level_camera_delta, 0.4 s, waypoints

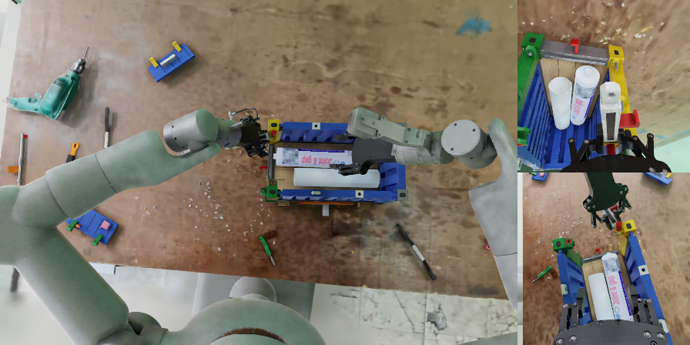R 169 845 142, -67 73 8, 20 8 98, 55. L 8 947 194, 51 85 12, -23 0 97, 16. Camera 1150, 0 99 12, 100 0 0

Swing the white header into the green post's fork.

R500500500500500500500 L502500497500486503484
